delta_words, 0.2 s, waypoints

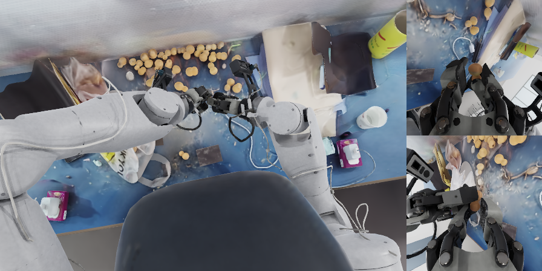R 24 811 251, -75 56 36, 64 74 19, 16. L 7 813 266, 48 77 42, 57 -64 52, 22. Camera 1009, 0 98 18, 100 0 0

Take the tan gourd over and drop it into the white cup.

R tipaway 0 close 3 L down 1 near 2 tipaway 0 close 3
